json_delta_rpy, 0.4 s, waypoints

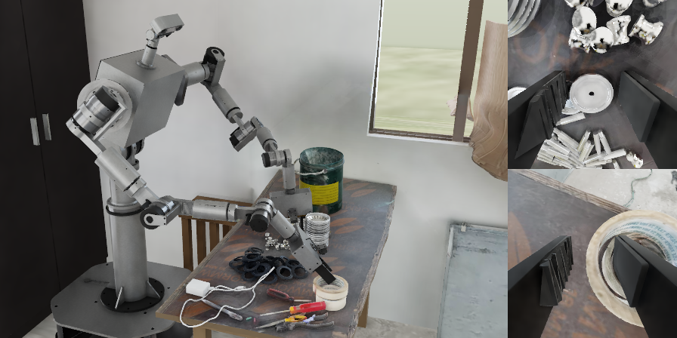R 667 -220 56, 59 26 -77, 42 -91 1, 38. L 476 81 15, 9 4 -100, -90 -42 -9, 49. Camera 959 -1682 928, -32 88 -34, 94 34 0

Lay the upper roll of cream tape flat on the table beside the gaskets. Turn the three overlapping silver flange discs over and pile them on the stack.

{"right": {"position": {"x": -2.1, "y": 2.1, "z": -2.3}, "rotation": {"roll": 0.3, "pitch": -0.2, "yaw": -0.5}, "grip": 0.00}, "left": {"position": {"x": 3.2, "y": -0.5, "z": 2.0}, "rotation": {"roll": -0.2, "pitch": -0.3, "yaw": 0.2}, "grip": 0.61}}
